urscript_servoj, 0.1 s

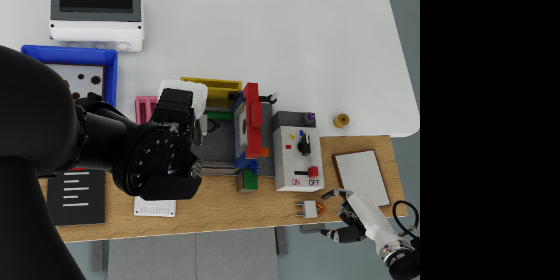R joints -34 -19 59 120 -119 -6 -41, 213 -174 45, 13 85 -50, 99 -14 2, 64, tips -116 102 153, -126 183 162, -106 114 121, -122 112 104, -143 110 95. L joints -97 20 41 -103 38 30 31, 379 104 146, -15 -53 -84, 99 -10 -12, 36, tips 48 108 187, 51 179 197, 52 125 145, 71 129 131, 93 133 126. Camera 153 203 774, 29 -17 -94, -4 -98 17
servoj([-0.5895, -0.3292, 1.0257, 2.0995, -2.0842, -0.1056, -0.7127]) # right
rq_move(76) # right
set_thumb([-0.116, 0.102, 0.153]) # right
set_index([-0.126, 0.183, 0.162]) # right
set_middle([-0.106, 0.114, 0.121]) # right
set_ring([-0.122, 0.112, 0.104]) # right
set_little([-0.143, 0.110, 0.095]) # right
servoj([-1.6976, 0.3539, 0.7110, -1.8032, 0.6663, 0.5227, 0.5454]) # left
rq_move(160) # left
set_thumb([0.048, 0.108, 0.187]) # left
set_index([0.051, 0.179, 0.197]) # left
set_middle([0.052, 0.125, 0.145]) # left
set_ring([0.071, 0.129, 0.131]) # left
set_little([0.093, 0.133, 0.126]) # left

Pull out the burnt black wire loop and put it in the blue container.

rq_move(66) # right
set_thumb([-0.116, 0.103, 0.153]) # right
servoj([-1.6986, 0.3448, 0.7085, -1.8000, 0.6602, 0.5198, 0.5419]) # left
rq_move(255) # left
